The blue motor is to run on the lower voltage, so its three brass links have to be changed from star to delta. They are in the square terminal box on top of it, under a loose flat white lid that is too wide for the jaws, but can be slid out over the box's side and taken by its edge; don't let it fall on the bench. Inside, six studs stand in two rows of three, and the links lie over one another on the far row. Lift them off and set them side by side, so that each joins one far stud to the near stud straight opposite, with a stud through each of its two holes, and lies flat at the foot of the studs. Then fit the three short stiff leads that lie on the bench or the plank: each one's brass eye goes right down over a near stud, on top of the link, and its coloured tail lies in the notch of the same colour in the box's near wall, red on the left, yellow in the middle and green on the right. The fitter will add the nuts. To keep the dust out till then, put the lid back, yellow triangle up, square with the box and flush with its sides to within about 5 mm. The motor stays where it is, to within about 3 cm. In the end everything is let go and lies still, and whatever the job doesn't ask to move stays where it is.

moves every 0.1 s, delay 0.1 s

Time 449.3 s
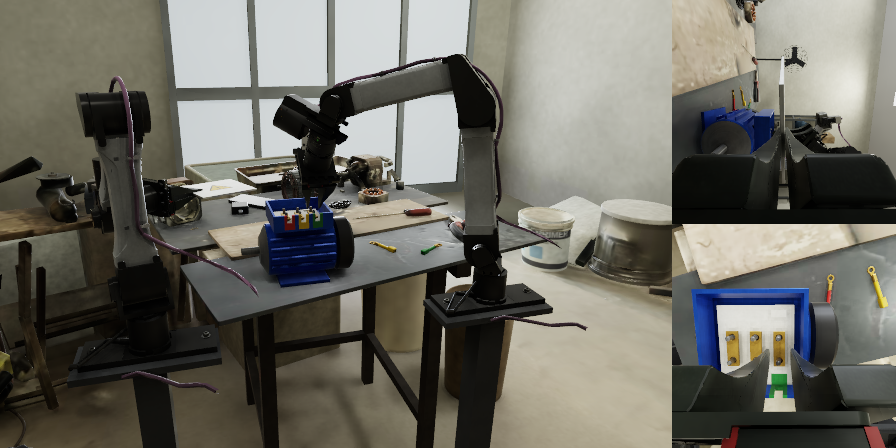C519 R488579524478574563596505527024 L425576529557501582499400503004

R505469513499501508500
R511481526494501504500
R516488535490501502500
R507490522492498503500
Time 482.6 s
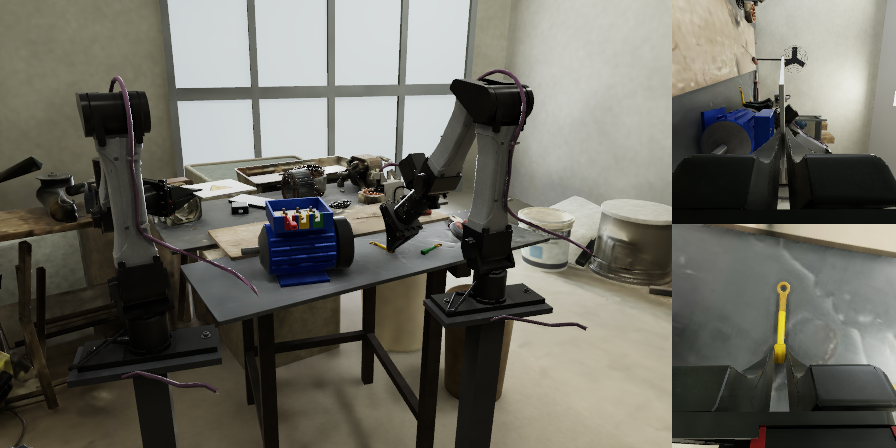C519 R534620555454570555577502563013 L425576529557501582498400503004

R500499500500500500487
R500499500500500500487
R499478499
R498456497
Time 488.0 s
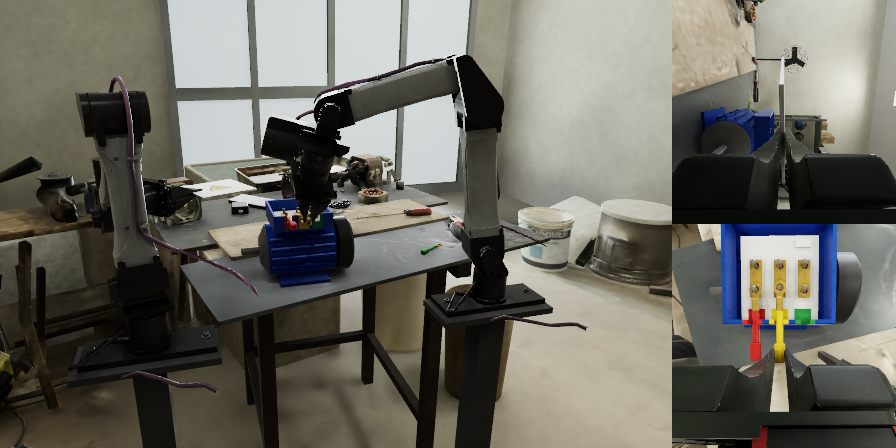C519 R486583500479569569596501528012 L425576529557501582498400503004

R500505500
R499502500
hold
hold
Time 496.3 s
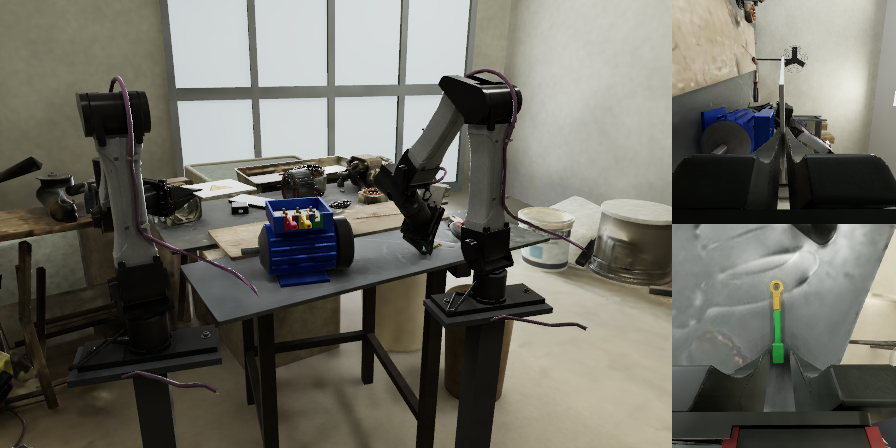C519 R558620551545570556578499438024 L425576529557501582498400503004

R499498502
R499498501
hold
hold
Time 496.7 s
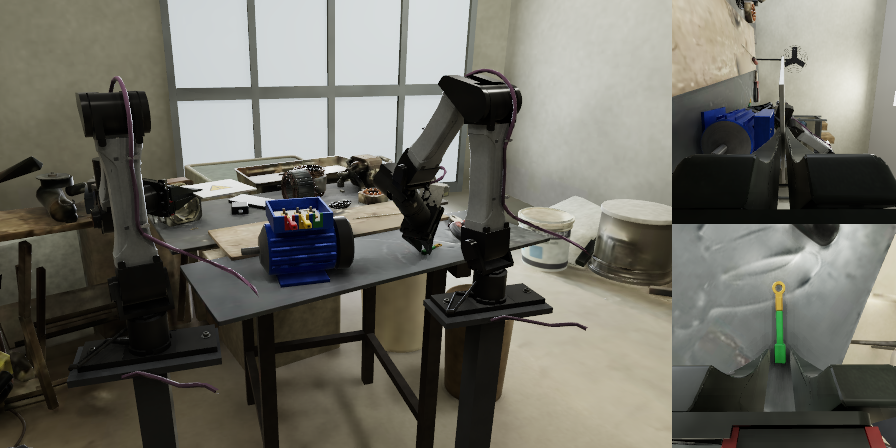C519 R557620552545570556578500438024 L425576529557501582498400503004

R500499501500500500476
R500499501500500500476
R500499500500500500488
R500500500500500500488
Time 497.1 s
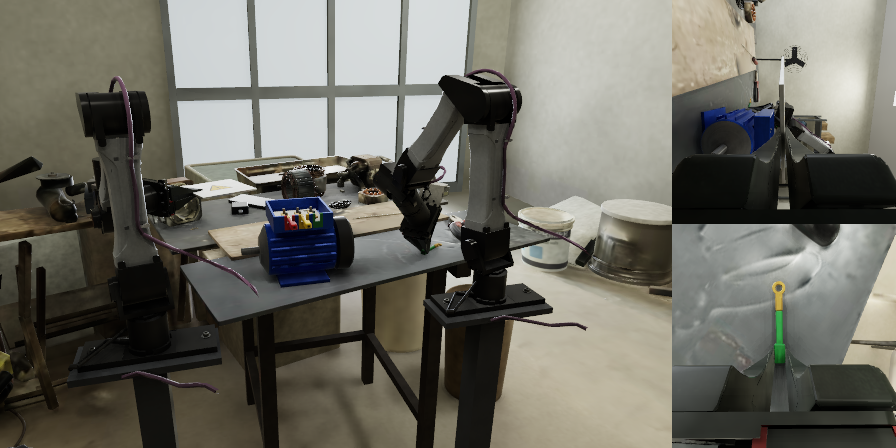C519 R557620552544570556578500438012 L425576529557501582498400503004

R500500500500500500488
R498477499
R496455497501499500490
R480442492505493503490
R463440488508486506490
R454449478507482506490
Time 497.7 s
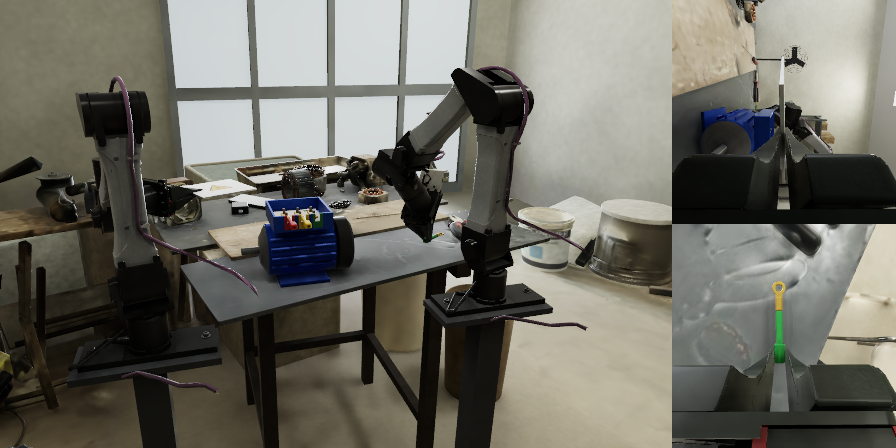C519 R554606547542571557583496444012 L425576529557501582498400503004

R454455473505481505490
R454456471505482505490
R453455471505482506490
R453455471505482507490
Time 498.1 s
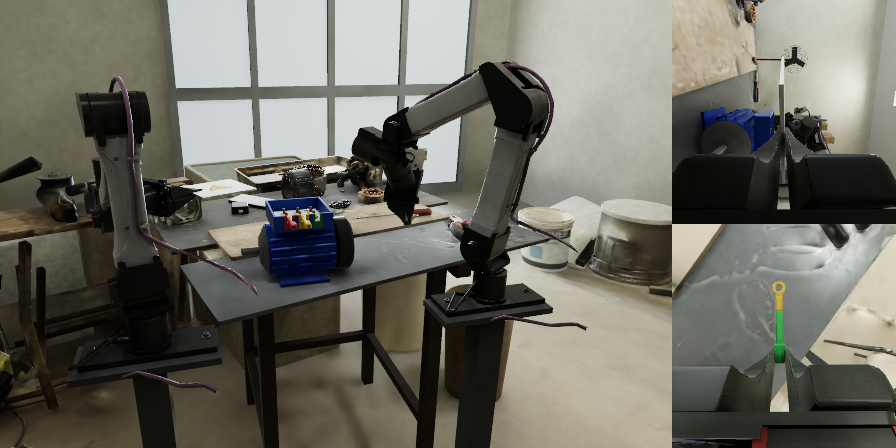C519 R539592536526571565594497466012 L425576529557501582498400503004

R454455471505483507490
R459462473504485506490
R463468476504487506490
R467474478504488505490
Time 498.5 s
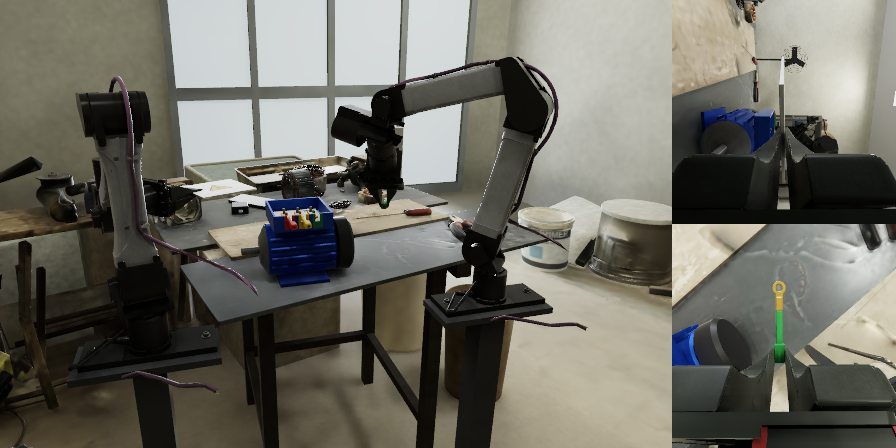C519 R525580526509571570599501486012 L425576529557501582498400503004

R478484486503493503490
R477490485503493502490
R474493481502491501490
R467491476503488502490
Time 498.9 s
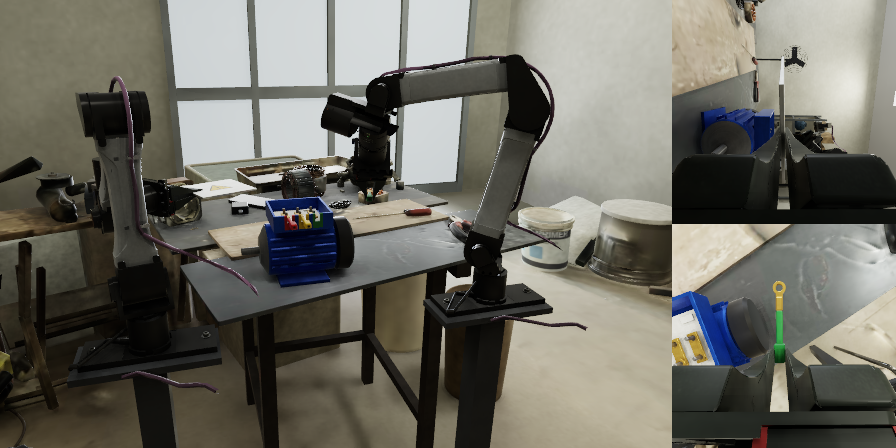C519 R516576520499571571600504498012 L425576529557501582498400503004

R477492484503493502490
R477495484503493502490
R474498481503492501490
R467498476503489501490
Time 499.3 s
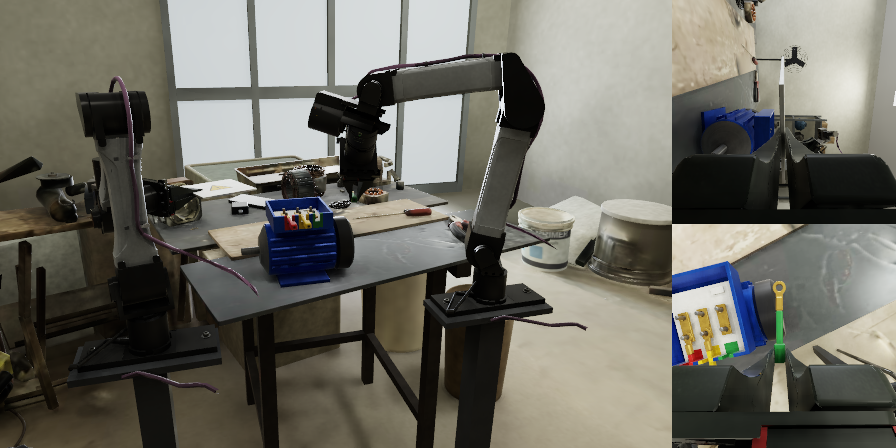C519 R508575513490571570599505510012 L425576529557501582498400503004

R475498484503493502490
R478499487503494503490
R479499488503494503490
R478499486503493502490
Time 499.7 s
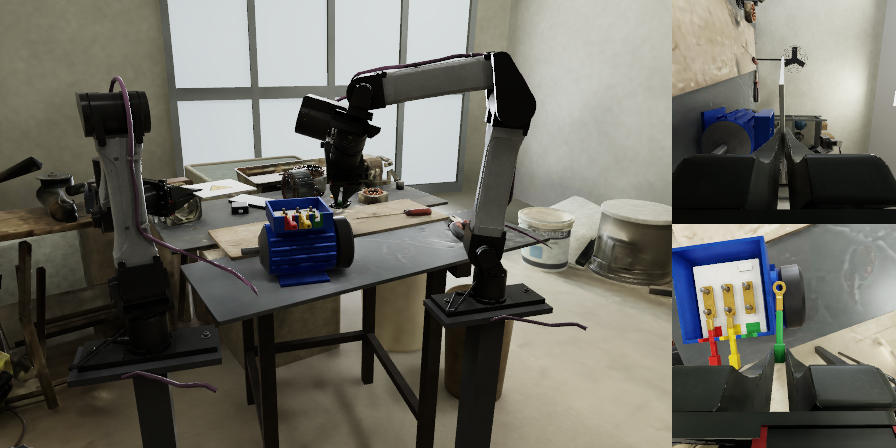C519 R500576507482570569598506519012 L425576529557501582498400503004

R481500488503493501490
R483499491503494501490
R486499493503495501490
R489498495503497501490
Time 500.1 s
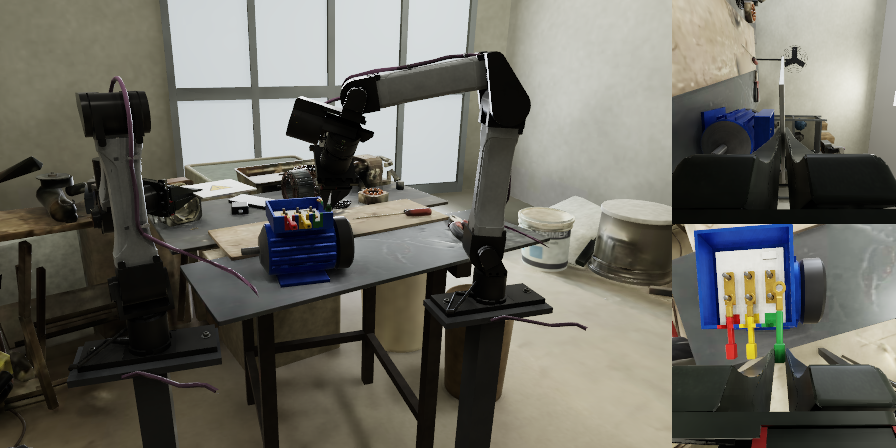C519 R495576503478570568597506525012 L425576529557501582498400503004

R493501497502498501490
R495503498
R496506499
R498509499
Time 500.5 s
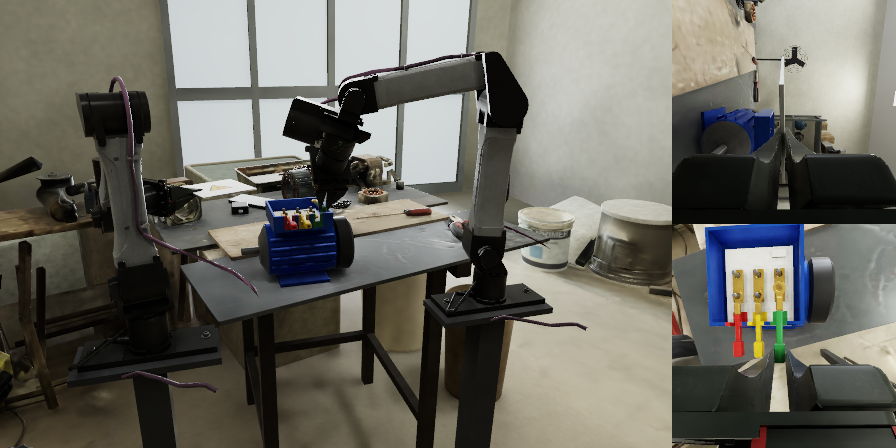C519 R493576503476569568596508526013 L425576529557501582498400503004

R500511499
R503512499502499497490
R503511499502499497490
R503510499502499497490
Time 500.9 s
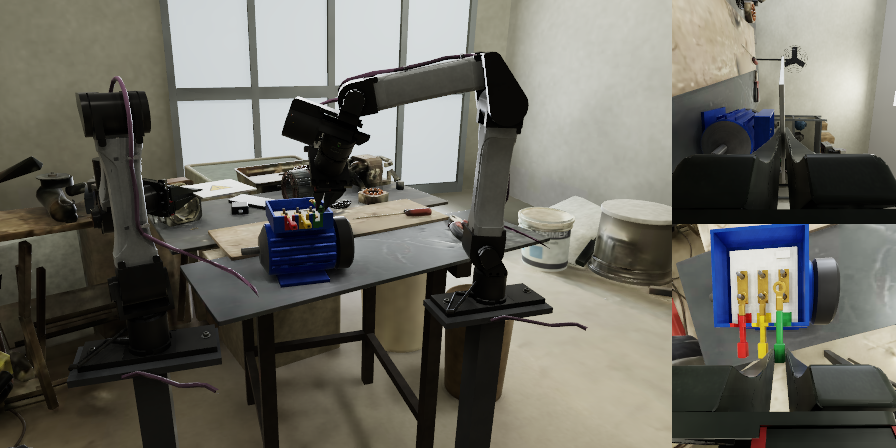C519 R493577503475569568596510526013 L425576529557501582498400503004

R503509498502499497490
R503509498502499497490
R503509499502499497490
R503507500502500498490
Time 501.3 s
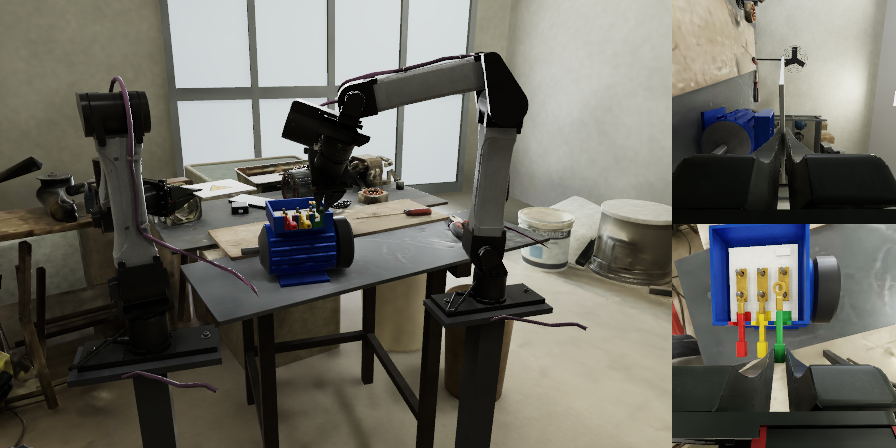C519 R493578502475569568596509527013 L425576529557501582498400503004

R502503501
hold
hold
hold
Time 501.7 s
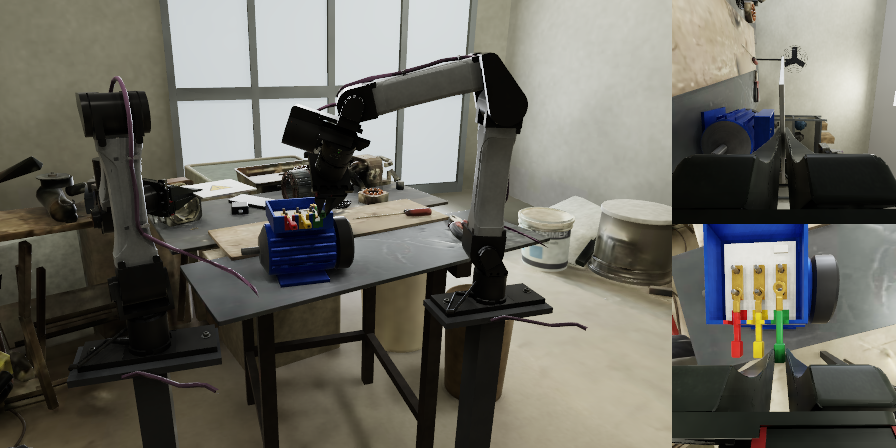C519 R493579502476569569596507527013 L425576529557501582498400503004

hold
hold
R500503501500500499490
R501506503500501498490
R501508503500501497490
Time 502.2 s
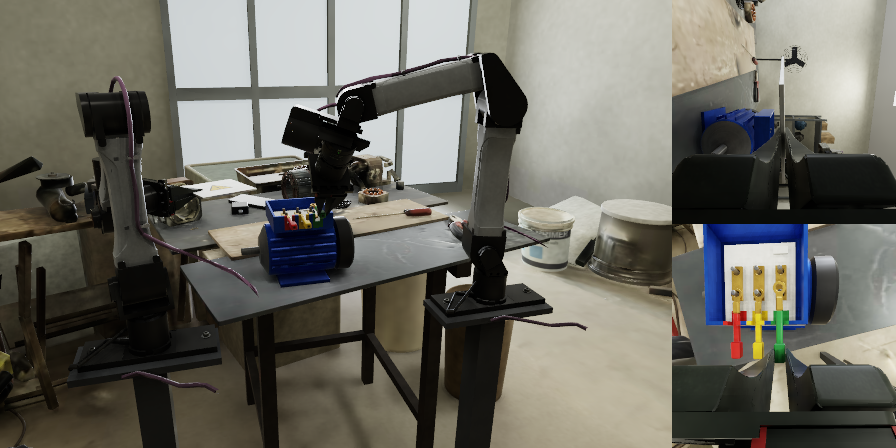C519 R493580502476568569596506527013 L425576529557501582498400503004

R501509503500501496490
R501507503500501497490
R501507502500501497490
R501507502
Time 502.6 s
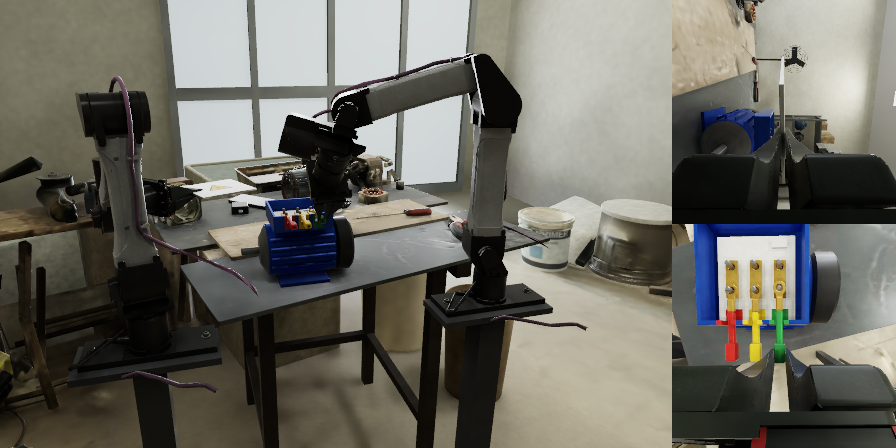C519 R493583502479569569596502527013 L425576529557501582498400503004

R501507502500501497490
R501504502
R501501502
R501500502
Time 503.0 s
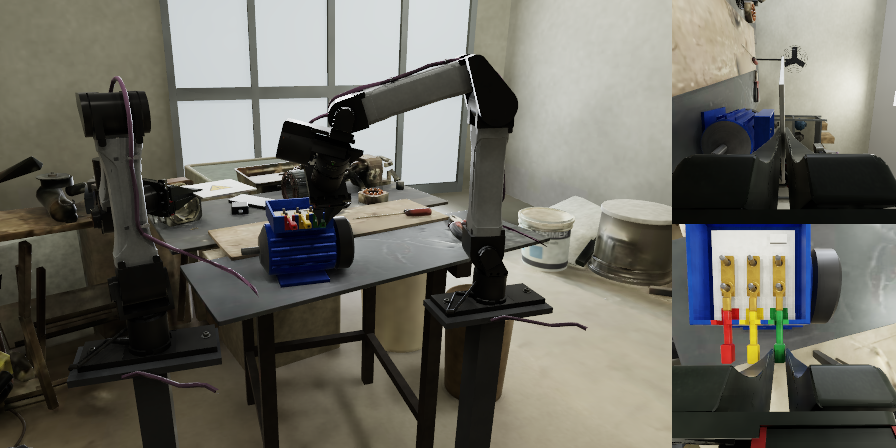C519 R493584502480569569596500527013 L425576529557501582498400503004

R501500502
R501500502
R501500502
hold
R500500501500500500514
R500500501500500500512
R500500500500500500510
hold
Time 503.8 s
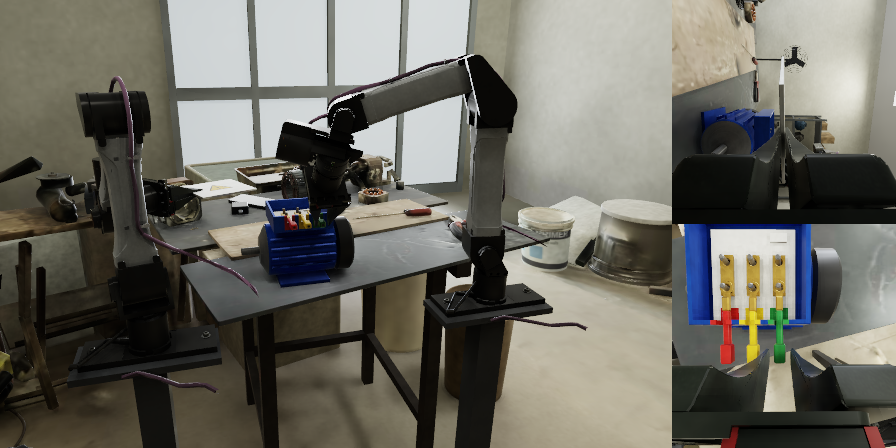C519 R493585502481570569596500527024 L425576529557501582498400503004

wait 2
R500490500500500504500 L516500498500505500497
R500483500499500506500 L531500496500509500497
R500475500499500509500 L542501494500512500497
R500475500500500509500 L533501494500509500497
R499471500500500511500 L533501491500509500497
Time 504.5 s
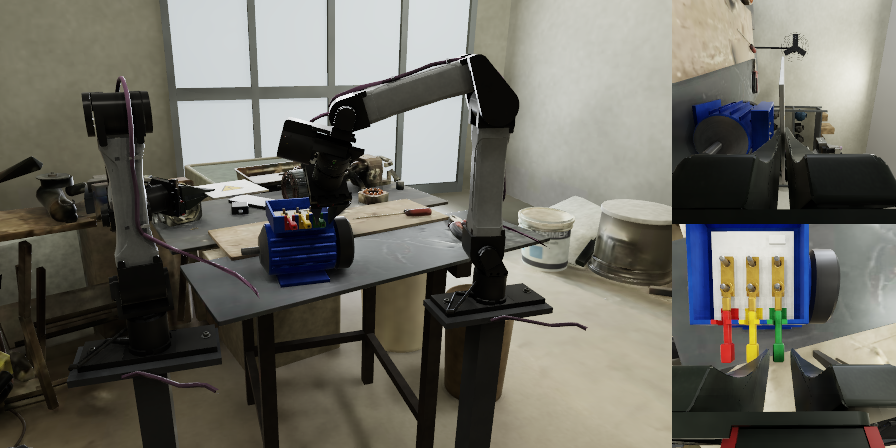C519 R494582502479569569596502527024 L435576528566501575499400503004

R499470500500500511500 L537501490500510500497
R498467500500500512500 L544501488500512500497
R498471500500500511500 L533500490500509500497
R497472500500500511500 L529501490501509500497
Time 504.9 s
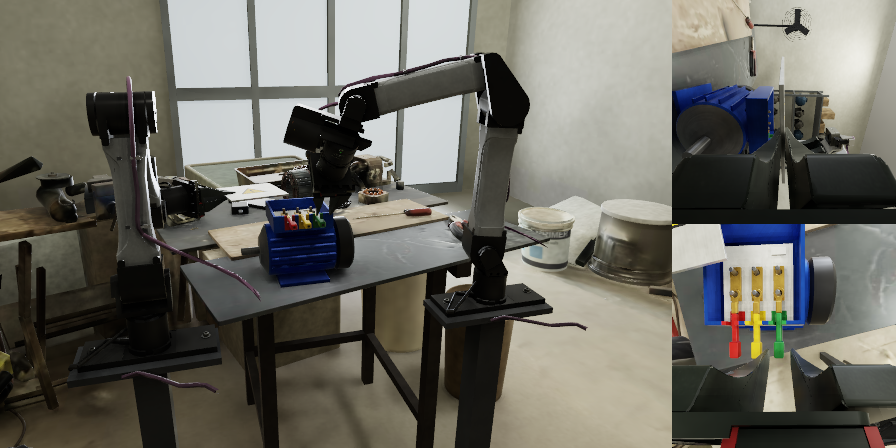C519 R494577502475567569596508527024 L447577525575502567499400504004

R497474500500500510500 L528502490501509500497
R497474500500500510500 L529504489500509500497
R497474500500500510500 L527507489498508500497
R497477500500500509500 L517507492498505499497
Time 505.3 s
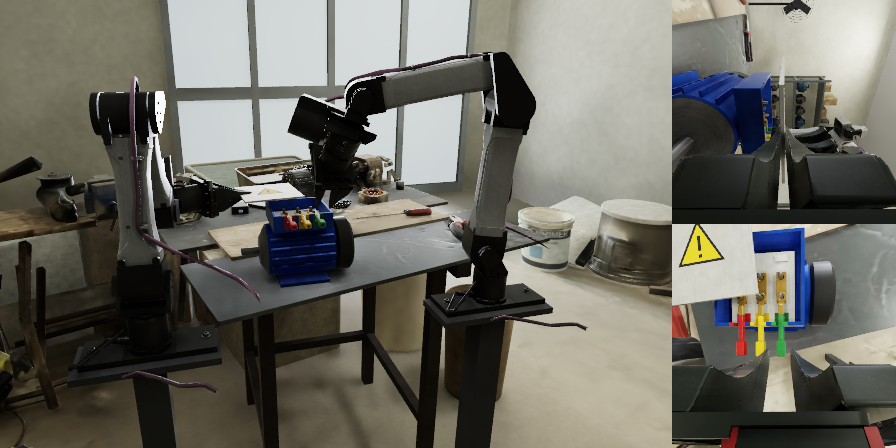C519 R494574502472566569595512527024 L455576523580501560500400502004

R497480500500500507500 L512510493498504500497
R497483500500500507500 L511512494497503499497
R497484500500500506500 L512513494497504499497
R498485500500500506500 L511513494497503499497
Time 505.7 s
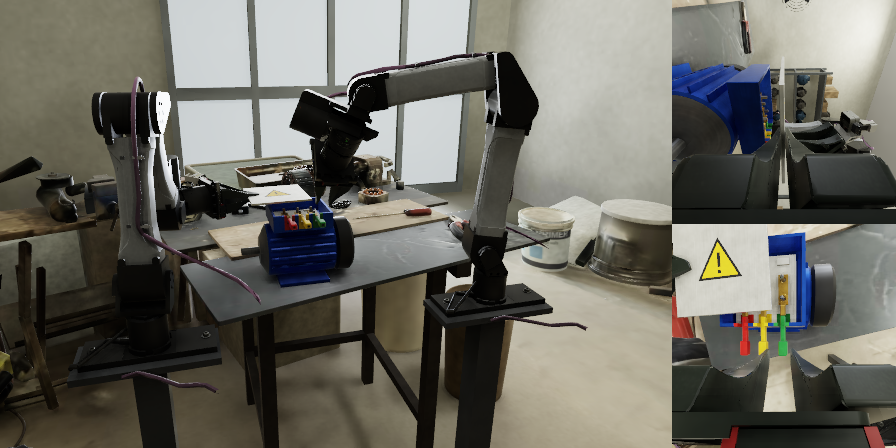C519 R494573502471566569595513527024 L459577522583500556500400500004

R498484500500500506500 L509512494496503500497
R498486500500500505500 L509512494496503500497
R498491500500500504500 L509512494496503499497
R499497500 L509512494497503500497
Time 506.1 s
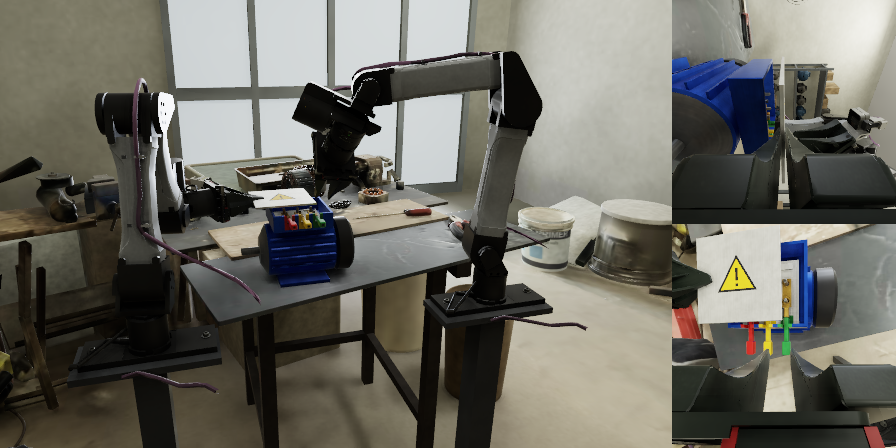C519 R494570502468565569595518527024 L461578521584500554500400501004

L506511495497502500497
L504508496497501500497
L503508496497501500497
L503508496
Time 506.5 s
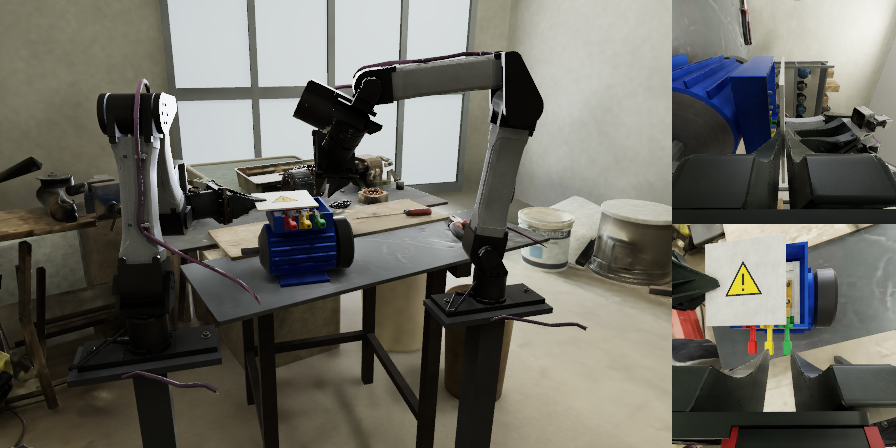C519 R493569502468564569594519527024 L462579521585500553500400501004

L503508496
L502507497
L501504498
L501502499
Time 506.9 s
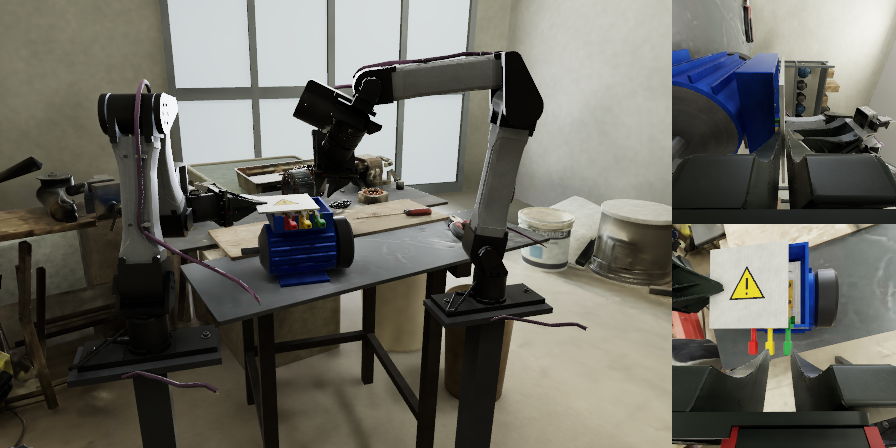C519 R493569502467564569594519527024 L462581520585501553500400503004

hold
hold
hold
R492509503497499494540 L500500500500500500527
R484518505495498488540 L500500500500500500527
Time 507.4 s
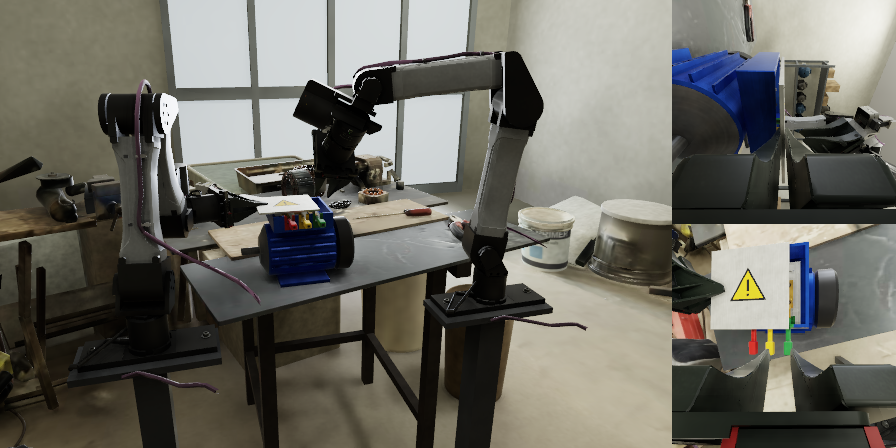C519 R493569503467564569594519527041 L463581520585501553500400503010

R478525505493497483540 L491503501500501500519
R480532502491495481524 L484505501
R484527499491495484516 L482506501
R489521498493496489500 L481502499501502500500
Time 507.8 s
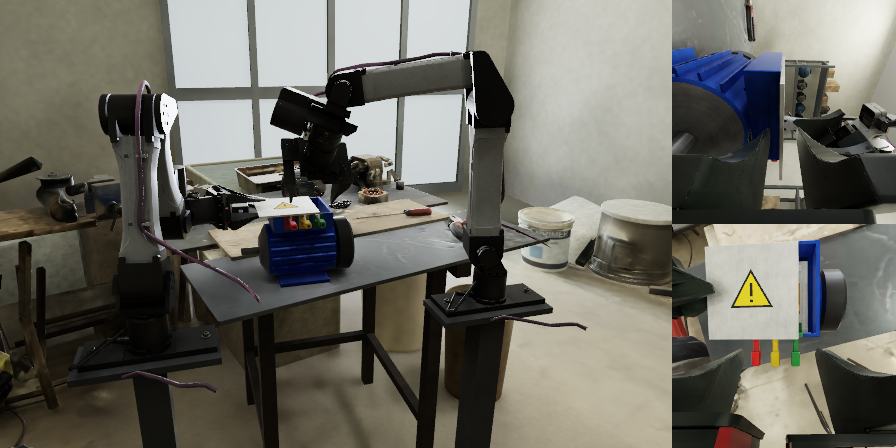C519 R487575506478572566596506527086 L460583520585502553500400505030

R493518497495497493500 L483499498501503500500
R496517497496498494500 L485497497502503500500
R496517498496498494500 L487497498502503500500
R497515498496498495500 L491497499502503500500
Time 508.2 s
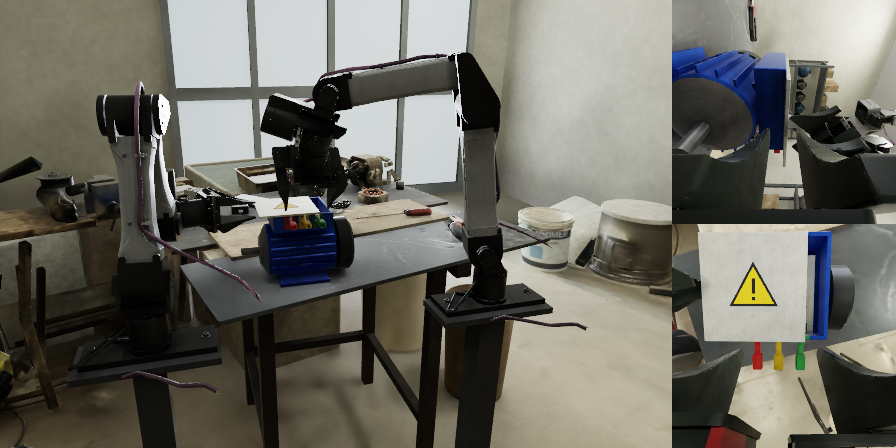C519 R485578506480574564596502528086 L455583519585502552499400505030

R497515498497498496500 L494496500
R497515498497499497500 L495496501
R499519497497499496500 L494495502
R500521497497499496500 L494495503
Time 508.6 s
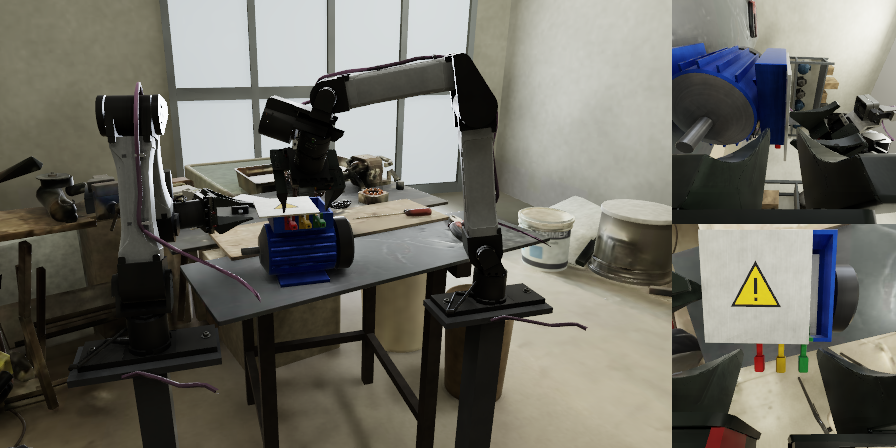C519 R484578506478574564596503529086 L455584518586502550499400505030

R502521497497499495500 L495496503502500500476
R505521497497499494500 L495495503502500500476
R504519497497499494500 L495496504501500500489
R504518497497499494500 L496497504
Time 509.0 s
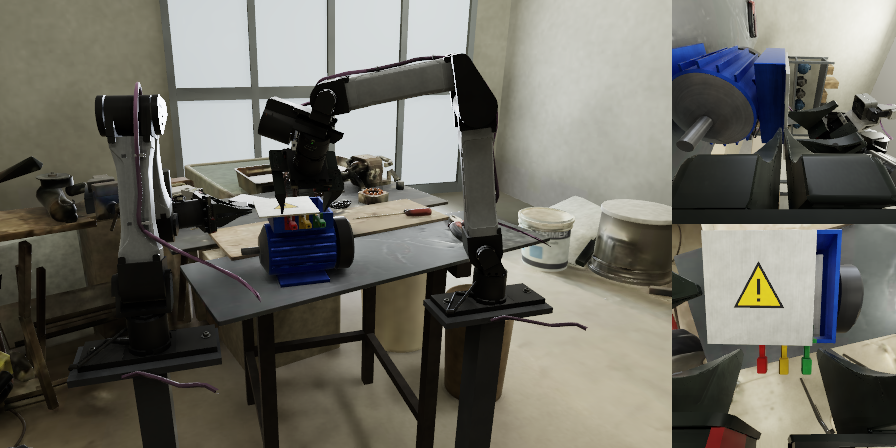C519 R484579506478574564596504529086 L454583518586501551499400504002

R504518497497499494500 L498497503
R504518497497499494500
R504516498497499494500
R503510498498499496500
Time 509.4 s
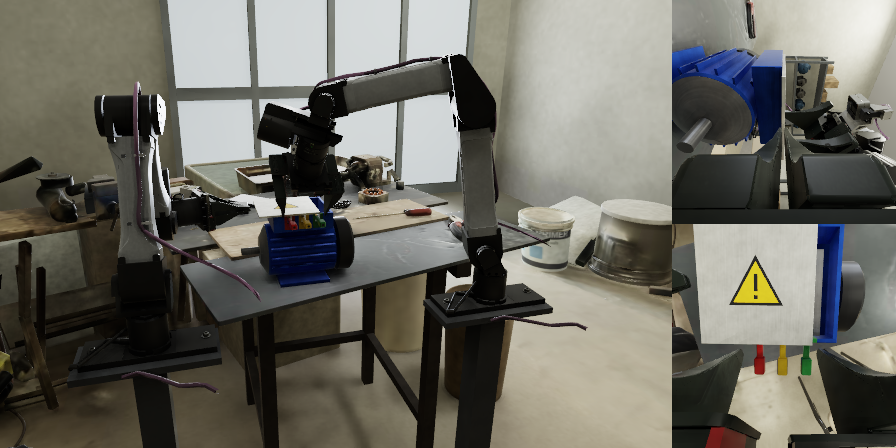C519 R484582505480576562596501529086 L454582519587501550499400503002

R502505499
R502501500
R501501500
hold
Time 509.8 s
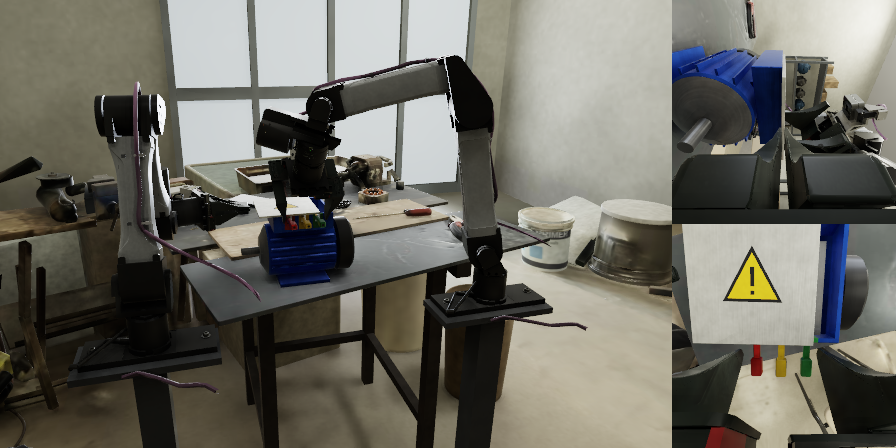C519 R484583505481577561596500530086 L454582519587501550499400504002

hold
L506500500
L512500501501501500500
L517500502
L519500504
L518500506500498500500
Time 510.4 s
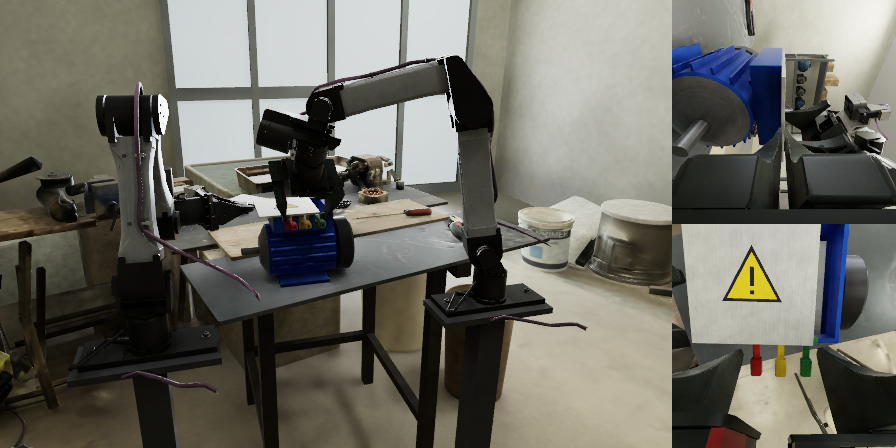C519 R484583505481577561595500530086 L457582518588501548499400503002

L516501507500497500500
L512501506500497500500
R500500502 L511501506500496500500
R500499503 L510501506500497500500
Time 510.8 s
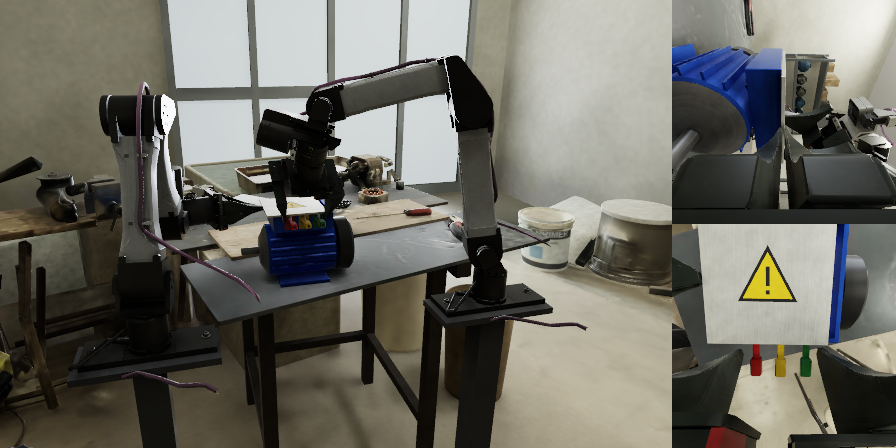C519 R484583505481577561595500530086 L460582520587501549499400503002

R499499504500501500500 L512501505500497500500
R499499503 L510501504
R498498503500502501500 L507501503
R496497504 L504501502
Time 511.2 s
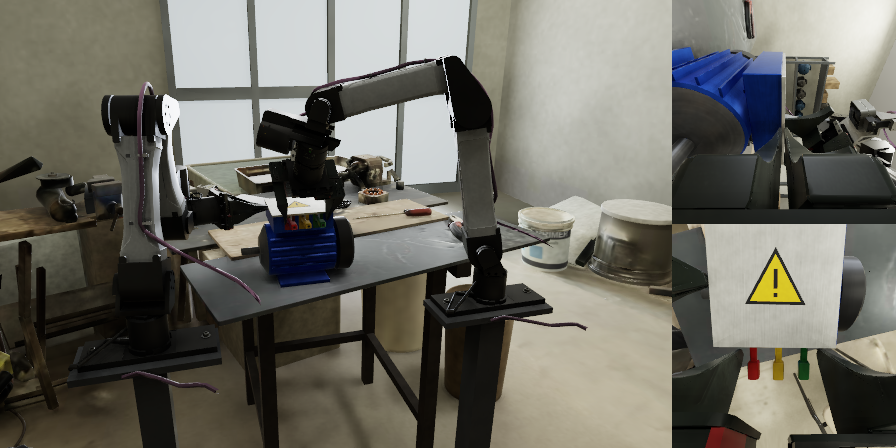C519 R485584506483577561596499529086 L463582521586501551499400503002

R496496505 L503501502
R495495506501502503500 L504501501
R494494504501502503500 L503501501
R494493503501501503500 L502501500
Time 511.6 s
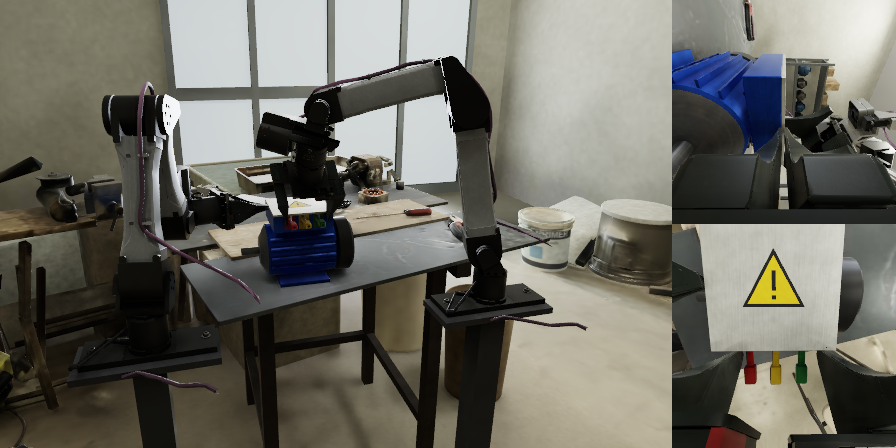C519 R485585507484577561596498528086 L463582521586501551499400503003

R494493503501501503500 L502501500
R494492503501501504500 L502501500
R494492503501501504500 L502501500
R494491503501501504500 L502501500
R494492503501501504500 L502501500
R494492502501501504500 L502501500
R494492502501501503500 L502501500
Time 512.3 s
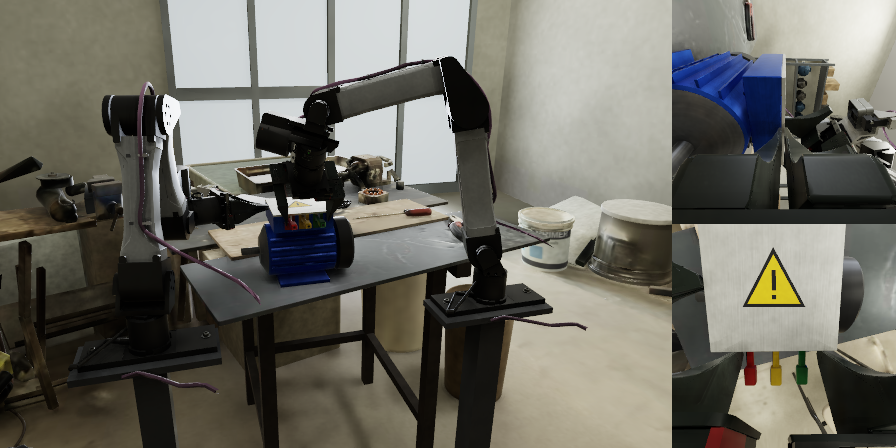C519 R485585507484578561596498528086 L463582521586501551499400503003

R496493502 L502501500
R497495503 L502501500
R499498503 L502501500
R500499503 L502501500
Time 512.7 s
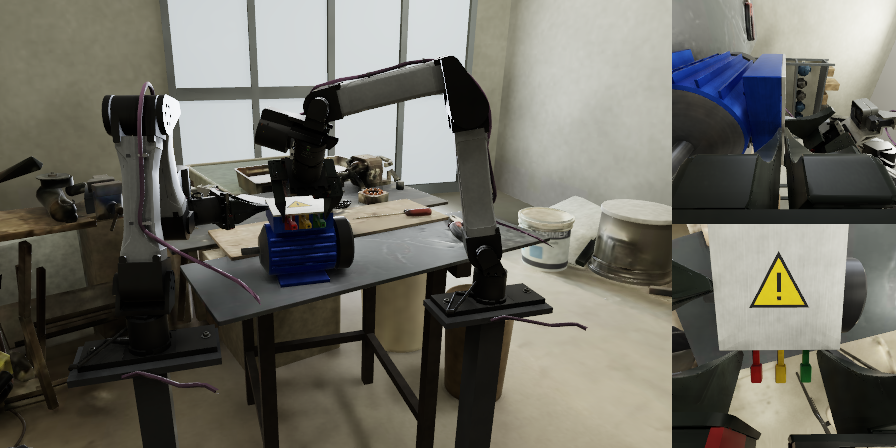C519 R484584507483578561596500527086 L463582521586501551499400503003

R502492494501498500500 L495501499
R505485484501495499500 L489501497500501500500
R506471483501495500500 L481497500500498500540
R506464483500496500500 L476493501500496500540
R504462485499497502500 L476491502500495500530
R503467486499498503500 L480487500502496500509
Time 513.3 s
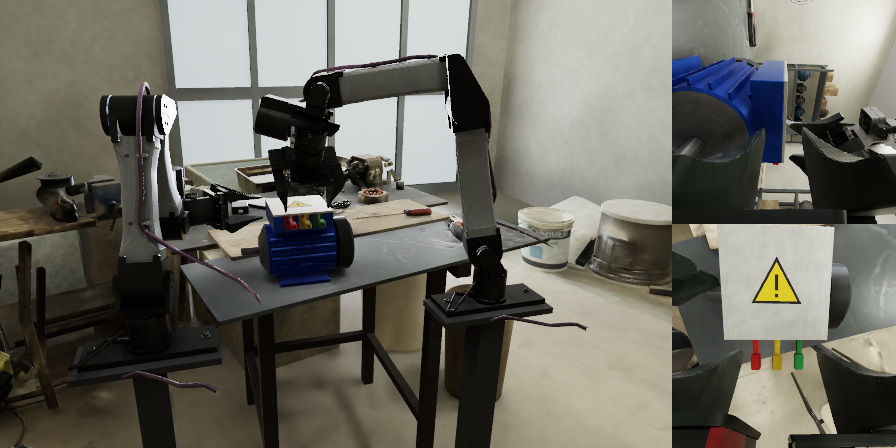C519 R485574506483576563596498529086 L458583523583502556499400506046

R503481486498498502500 L487486498503498501505
R503491487498497501500 L486487498502498501500
R504498488497497500500 L485487499503498501500
R504500488497497499500 L484485500504497501500
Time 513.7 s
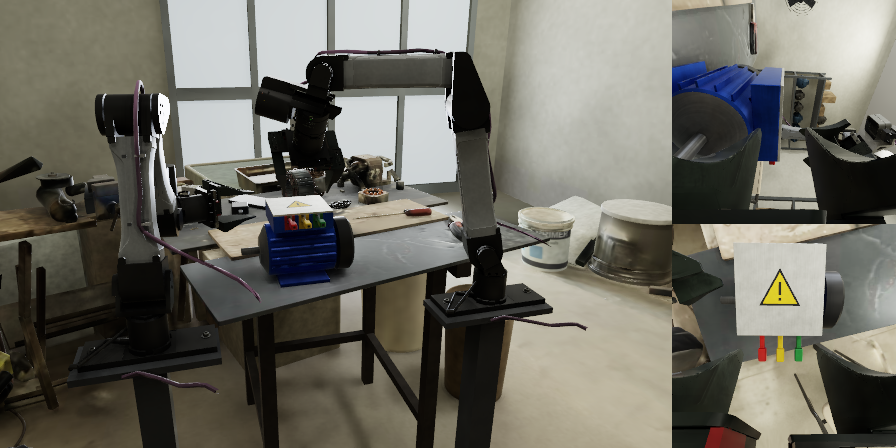C519 R485569505481575563596500528086 L454581524580503559498400507050

R504500488497497499500 L486486499504498501500
R504499488497497499500 L487486499504498501500
R503499489497498500500 L488486499504498501500
R502499492 L488486500503498501500
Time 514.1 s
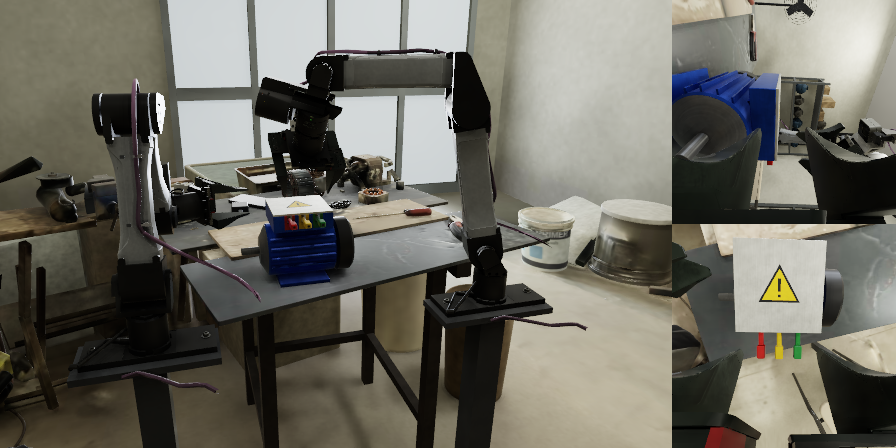C519 R485569504482576563595498530086 L451580524578502562498400506050

R502499495 L488486500503498501500
R502499497 L489487500504499501500
R502500498 L492488499505499501500
R501501499 L494489498504500501500
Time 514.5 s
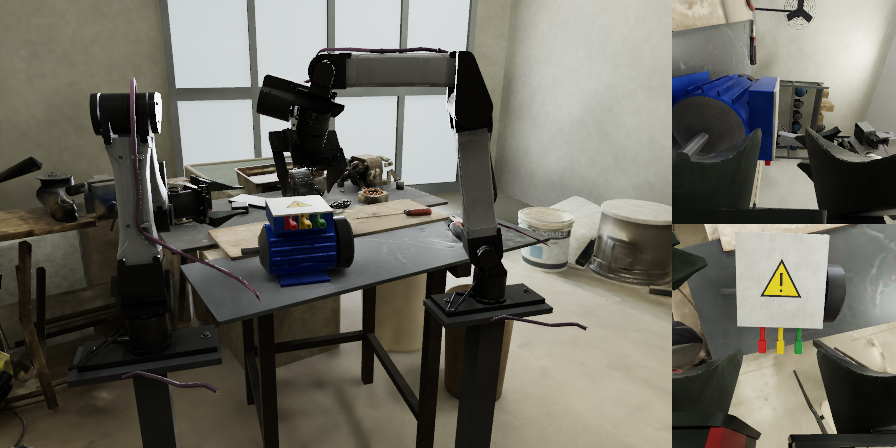C519 R485568502480576561595501530086 L449579525577503564498400507050

R501502499 L495490498504500501500
R501502500 L495490498503500501500
R500502500 L495490498503500501500
R500502500 L496491498503501501500
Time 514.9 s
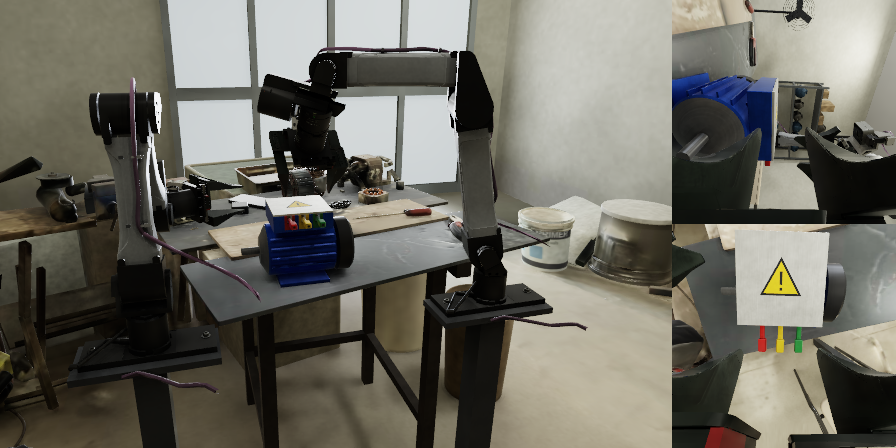C519 R486568502480577561595500530086 L448578525576502564498400506050

L498495498
L500498498
hold
hold
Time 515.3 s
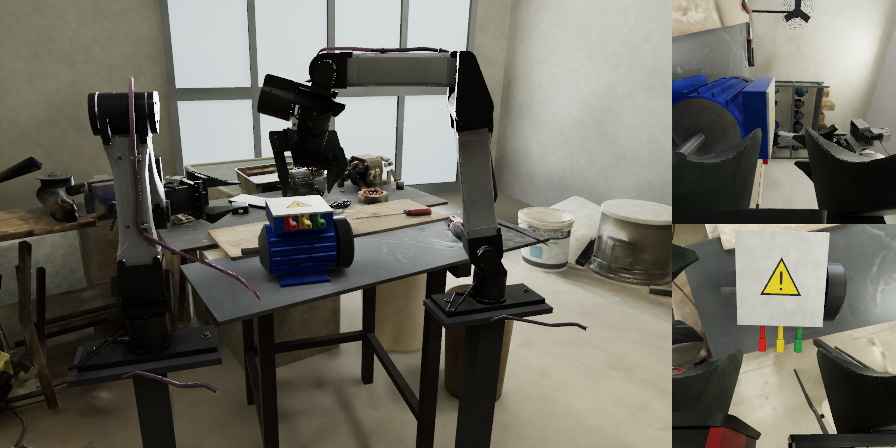C519 R486568502480577561595500530086 L448577525577501564499400504050

R501502501
R501502501
hold
hold
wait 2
